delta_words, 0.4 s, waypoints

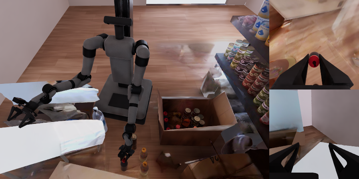R -639 749 449, -45 11 -88, -89 0 46, 89. L -79 1186 398, -29 75 -59, -89 1 45, 30. Base. Camera 1347, 0 74 68, 100 0 0

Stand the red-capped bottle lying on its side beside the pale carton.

R right 0 tipaway 0 L right 2 down 2 tipaway 1 close 30
